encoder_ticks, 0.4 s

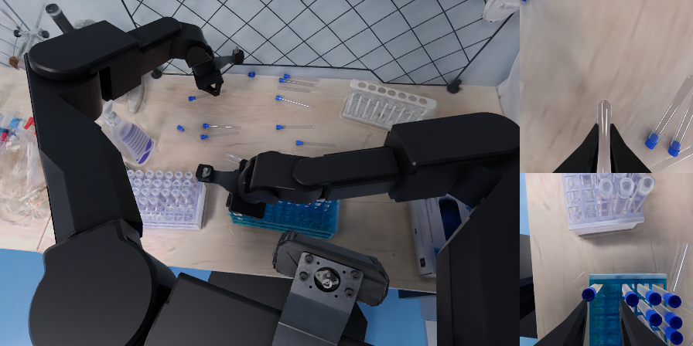R joints -80 -1 97 -114 -77 -17 62, 339 172 133, -4 43 -90, 99 15 3, 29. L joints 86 -46 -111 55 84 -43 -55, 644 364 60, 5 -12 -99, -81 -59 3, 10. Torso joints 120. Base. Camera 160 34 722, 39 17 -91, 33 -94 -4
1141,2034,3156,753,1177,1852,2759,29,3030,1529,785,2676,3001,1559,1420,10,120,0,0,2048

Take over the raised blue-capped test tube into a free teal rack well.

1069,2034,3146,748,1217,1875,2821,30,3066,1539,792,2774,3100,1711,1292,0,120,0,0,2048
